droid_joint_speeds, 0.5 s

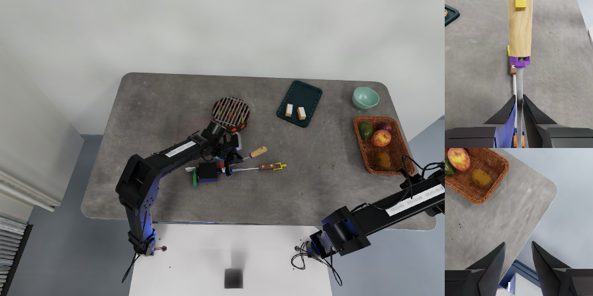R joints -70 71 88 -80 -10 -10, 115 -537 276, 24 -35 -91, -84 -55 -1, 33. L joints -36 105 72 -22 35 39, 308 -36 114, 4 -73 -69, -100 -7 1, 7. Camera -126 47 979, 49 -1 -87, 1 -100 2

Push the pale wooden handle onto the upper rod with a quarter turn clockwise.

[0.00, 0.00, 0.00, 0.00, 0.00, 0.00, 0.61, -0.09, 0.14, 0.26, -0.29, -0.18, 0.01, 1.00]
